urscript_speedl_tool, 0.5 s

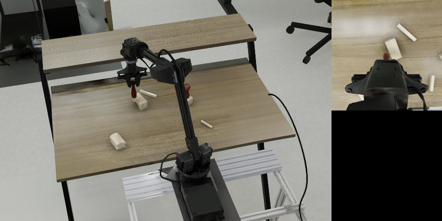R -112 937 1092, 1 100 -3, 98 -1 20, 16. Camera 1053, 0 70 71, 100 0 0

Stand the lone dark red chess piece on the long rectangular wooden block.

speedl(in_tool([0.006, 0.023, 0.009, 0.00, 0.00, 0.00]), a=5)
rq_move(255)
